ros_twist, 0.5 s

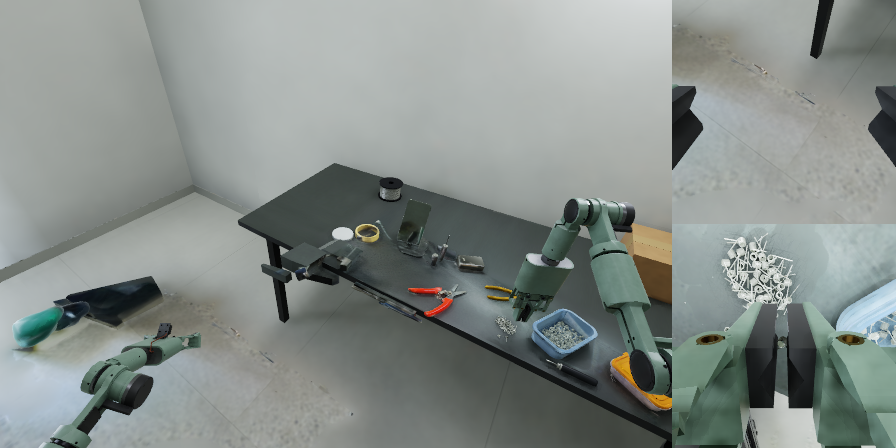R 662 -492 69, 0 1 -100, -14 -99 -1, 5. L 670 449 -32, 74 0 -67, 0 -100 0, 75. Base. Camera 103 1 767, 82 0 -58, 0 -100 0

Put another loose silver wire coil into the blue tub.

right_twist: {linear: {x: -0.044, y: -0.216, z: 0.019}, angular: {x: -0.02, y: 0.00, z: -0.85}}
right_gripper: {position: 0.002}
left_twist: {linear: {x: 0.000, y: 0.000, z: 0.000}, angular: {x: 0.00, y: 0.00, z: 0.00}}
left_gripper: {position: 0.075}
cmd_vel: {linear: {x: 0.000, y: 0.000}, angular: {z: 0.000}}
